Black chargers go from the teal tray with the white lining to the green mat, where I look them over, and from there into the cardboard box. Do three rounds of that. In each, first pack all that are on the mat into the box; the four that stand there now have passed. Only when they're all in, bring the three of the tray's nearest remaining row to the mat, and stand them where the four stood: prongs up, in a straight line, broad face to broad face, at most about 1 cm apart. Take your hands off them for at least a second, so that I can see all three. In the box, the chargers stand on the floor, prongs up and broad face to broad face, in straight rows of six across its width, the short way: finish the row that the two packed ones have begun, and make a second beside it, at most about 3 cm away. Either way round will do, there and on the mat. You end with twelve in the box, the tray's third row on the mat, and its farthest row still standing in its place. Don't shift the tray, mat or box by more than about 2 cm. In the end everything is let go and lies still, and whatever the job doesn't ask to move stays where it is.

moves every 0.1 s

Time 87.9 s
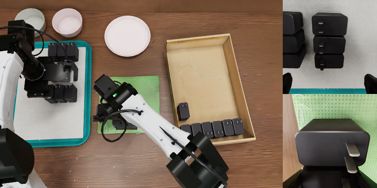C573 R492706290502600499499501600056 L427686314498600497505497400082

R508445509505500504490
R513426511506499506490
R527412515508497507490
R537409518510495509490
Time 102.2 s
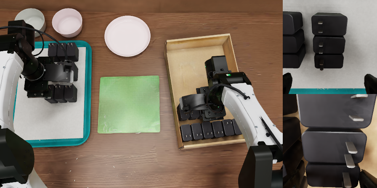C573 R559703299501600498488502599067 L427686314498600497505497400082

R498421510509500501500 L499489504503500500500
R501427511510500501500 L510493503503500500500
R504441510510500501500 L522497501503501500500
R505480503504500500500 L531516500500501500500
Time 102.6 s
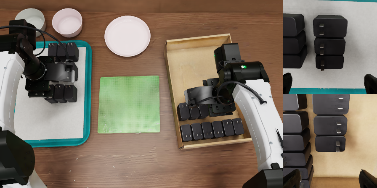C573 R560686300500600501489499599067 L430685314498600499504499400082

R504508500499499500500 L538536497496500500500
R502512498 L527540496495499499500
R501511495497498499500 L513534495495497500500
R501505497 L504525495495497500500
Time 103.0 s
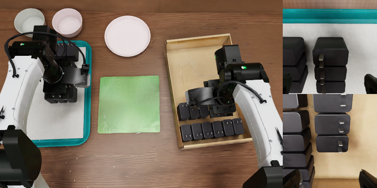C573 R561688300500600500490500599067 L439691314498600500503500400082

R500502499 L501520495495498500500
L500518495495499500500
L500518496495499500500
L500518496495499500500
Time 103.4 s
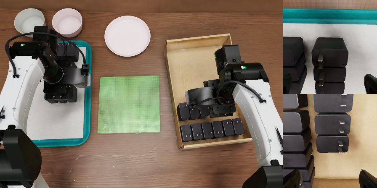C573 R561688299500600500490500599067 L439692314498600499504500400082

L500517496495499500500
L500514496496499500500
L500508497
L500503499
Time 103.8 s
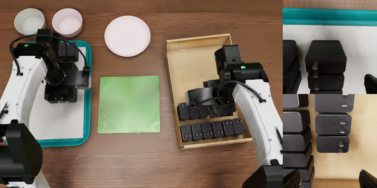C573 R561688299500600500488500599067 L439696313498600496505496400082

hold
hold
hold
L499507500500500500493
L499514500500499500494
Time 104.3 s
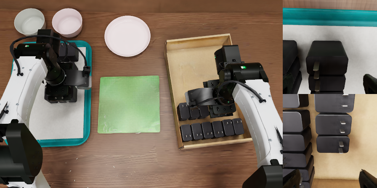C573 R561689299500600499488501599067 L439697314498600497505497400078

L499523498
L499529497
L500524497
L500516497
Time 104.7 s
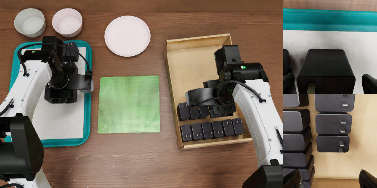C573 R561689299501600499488501599067 L439706313498600496505496400077

L500507499
hold
hold
hold
hold
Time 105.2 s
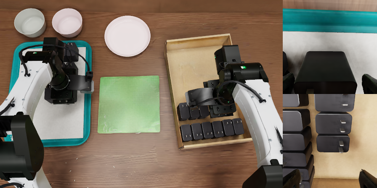C573 R561689299501600499488501599067 L439707313498600496506496400077

L498494503502500500464
L497489505504500500464
L497489505504500500482
L497489505503500500485
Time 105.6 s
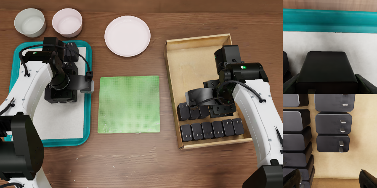C573 R561689299501600499488501599067 L439707313498600496506496400056

L497489504503499500485
L497489504503499500485
L505479504504500500490
L514468503505501500490
L535462492504501500490
L553457483504501500490
L572459479505501499490
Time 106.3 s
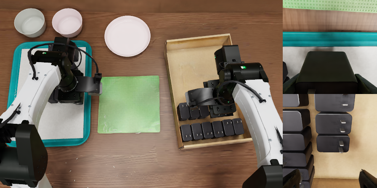C573 R561689299501600499488501599067 L450700309498600495503496400056

L578468473505499499490
L581482474503497499490
L582490475502496499490
L580492476502495499490
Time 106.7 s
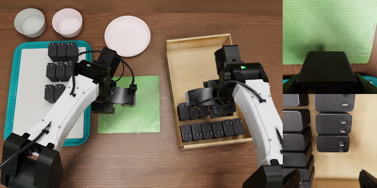C573 R561689299501600499488501599067 L477697300498600497499497400056

L578491478502495499490
L566496485503494498490
L556502491503494498490
L532511492501494499490
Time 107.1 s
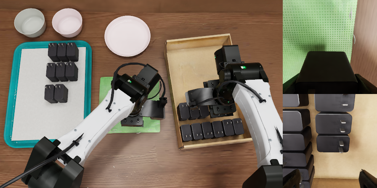C573 R561689299501600499488501599067 L498698291497600497499497400056

L517515496500495500490
L506510497500497500490
L501508495
L501504496
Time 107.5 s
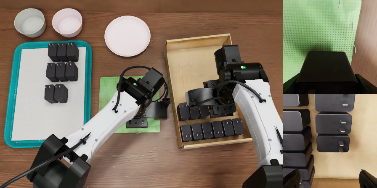C573 R561689299501600499488501599067 L500701291498600497503497400056

L503502497
L503501498
L503501498
L503501498
L502501498
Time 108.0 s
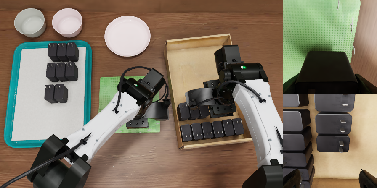C573 R561689299501600499488501599067 L500701291498600497503498400056

hold
hold
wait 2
L501508500
L501517500
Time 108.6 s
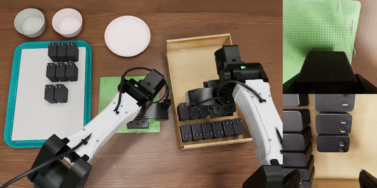C573 R561689299501600499488501599067 L501703291498600498503498400056

L500520499
L498518497
L499509498
L500503499
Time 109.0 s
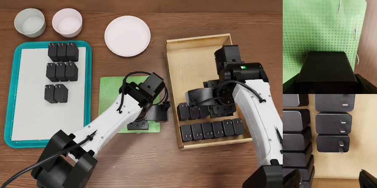C573 R561689299501600499488501599067 L500708290498600497503497400056

hold
hold
L501495503501499499528
L501490507502499498528
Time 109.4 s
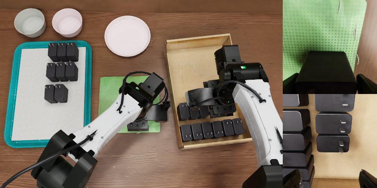C573 R561689299501600499488501599067 L500708290498600497503498400073

L501490507502499498519
L501490506
L502490506
L502490506
L502478507503499498500
L503466508504499497500
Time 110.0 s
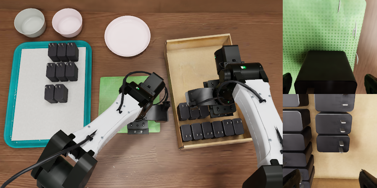C573 R561689299501600499488501599067 L500708290497600497503497400083

L499444511505498497500
L494426513506498496500
L470433518506498496500
L445450522506498496500
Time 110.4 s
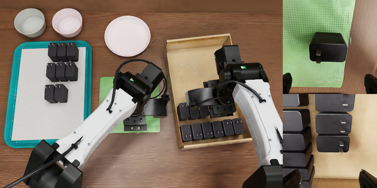C573 R561689299501600499488501599067 L498693291497600497505497400083

L424470525504499498500
L419482525504502499500
L419493522501505500500
L420498523500507501500
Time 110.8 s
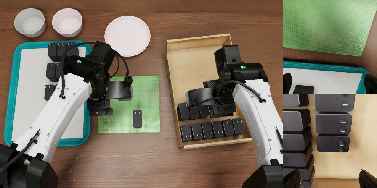C573 R561689299501600499488501599067 L468687302499600499513499401083

L420497521500507501500
L420497521500508501500
L424497522500508501500
L427498522500508501500
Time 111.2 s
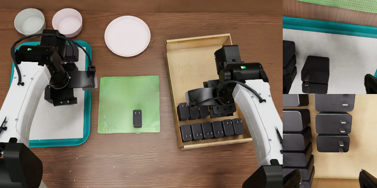C573 R561689299501600499488501599067 L442688310498600499513499401083

L442509515499508500500
L455520508498507500500
L479522504498508500500
L496519503499508500500
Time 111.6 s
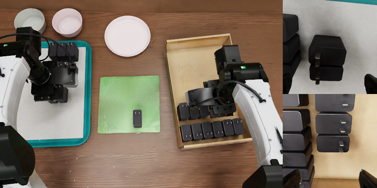C573 R561689299501600499488501599067 L429693313498600498510498400083

L503512499499507500500
L503509497498504500500
L502506497498503500500
L502504497498503500500
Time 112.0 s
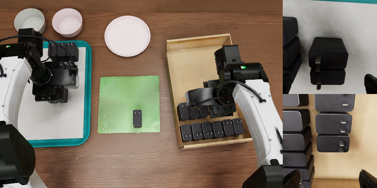C573 R561689299501600499488501599067 L429694313498600498507498400083

L501505497498503500500
L501505498498503500500
L500504498
L500503498
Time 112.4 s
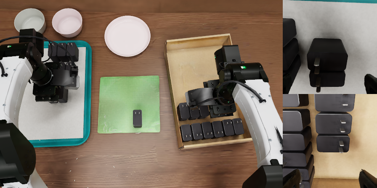C573 R561689299501600499488501599067 L429695313498600497505497400083

hold
hold
hold
L500507499
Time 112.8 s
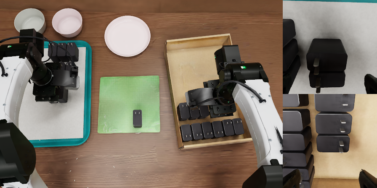C573 R561689299501600499488501599067 L429695313498600496504496400083

L500515499
L500524499
L500530500
L500525499
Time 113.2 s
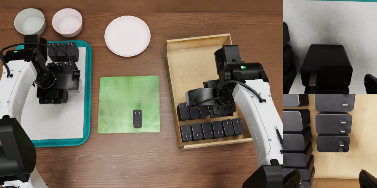C573 R561689299501600499488501599067 L429703313498600496504496400083

L500517498
L500507500
L500501502
hold
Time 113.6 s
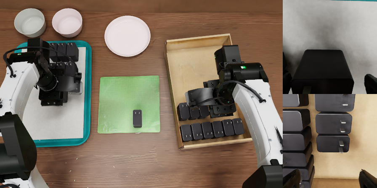C573 R561689299501600499488501599067 L430706312498600495504495400083

hold
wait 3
L498495504503499500460
L496489506504499500460
L496489505503499500478
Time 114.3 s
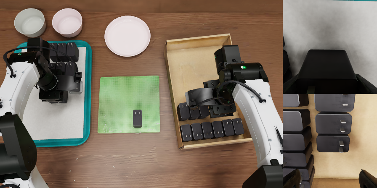C573 R561689299501600499488501599067 L430706313498600497504497400056

L497490504503499500485
L497490505503499500485
L497490504503499500485
L506484499502500500490
L514478493501501500490
L532468487
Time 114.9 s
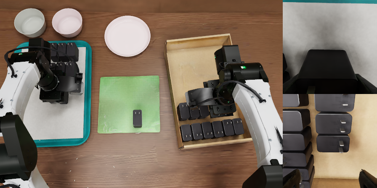C573 R561689299501600499488501599067 L432706311498600495503495400056

L549458483503500500490
L564458481506498499490
L571466479507496499490
L575477474505494498490
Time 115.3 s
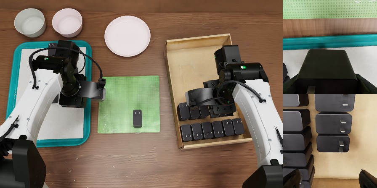C573 R561689299501600499488501599067 L450697306497600498498497400056

L576484471504493498490
L571494471501492498490
L567501471499491499490
L554506477500491499490
